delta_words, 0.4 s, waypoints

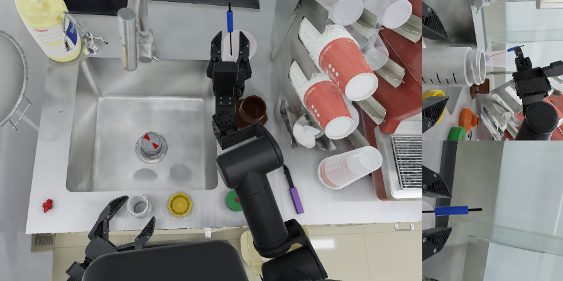R 137 685 474, 7 11 99, 98 -18 -5, 43. L -71 826 77, 59 -1 81, 81 0 -59, 80. Camera 1165, 12 95 29, 99 -12 0

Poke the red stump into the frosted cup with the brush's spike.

R left 4 down 12 away 46 tipright 2 open 2 L up 80 ccw 1 open 1
